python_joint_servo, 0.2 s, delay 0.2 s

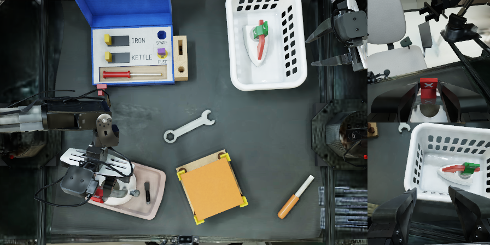R joints -85 -21 40 41 79 -106, 197 -307 189, -14 63 -77, 98 21 -1, 50. L joints 8 -2 30 -54 92 124, -142 205 196, -84 22 -50, 25 97 -1, 26. Camera 0 -2 857, 4 1 -100, 0 -100 -1
right.servo_j([-1.476, -0.372, 0.702, 0.722, 1.381, -1.858])
right.gripper.move(0.050)
left.servo_j([0.134, -0.030, 0.528, -0.943, 1.601, 2.169])
left.gripper.move(0.026)

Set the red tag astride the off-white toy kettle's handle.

left.servo_j([0.149, 0.038, 0.585, -0.957, 1.557, 2.276])
left.gripper.move(0.000)
